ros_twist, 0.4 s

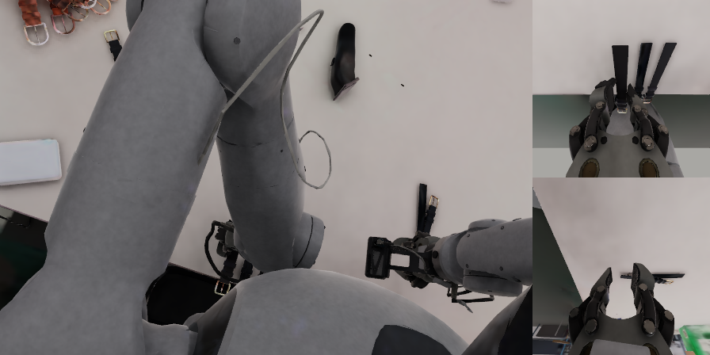R 248 -253 66, 0 1 -100, 99 16 0, 34. L 175 60 53, 0 0 -100, 1 -100 0, 17. Camera 78 225 885, 26 -20 -94, 30 -91 28

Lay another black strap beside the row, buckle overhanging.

right_twist: {linear: {x: 0.006, y: -0.058, z: -0.006}, angular: {x: 0.00, y: -0.01, z: 0.71}}
right_gripper: {position: 0.034}
left_twist: {linear: {x: -0.005, y: -0.008, z: 0.000}, angular: {x: 0.01, y: 0.01, z: -0.02}}
left_gripper: {position: 0.000}
